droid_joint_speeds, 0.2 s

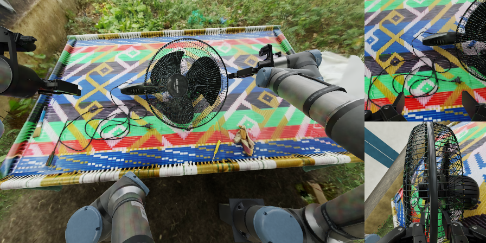R joints -94 -110 -100 -59 159 -38, 597 -236 272, 8 93 -36, 60 -34 -72, 30. L joints -45 -53 -111 -85 71 42, 375 366 412, 48 0 -88, -1 -100 -1, 88. Camera 87 -5 754, 48 0 -88, 0 -100 0

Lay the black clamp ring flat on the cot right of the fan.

[0.02, -0.01, -0.01, 0.06, 0.00, 0.05, 0.66, 0.00, 0.00, 0.00, 0.00, 0.00, 0.00, 0.00]
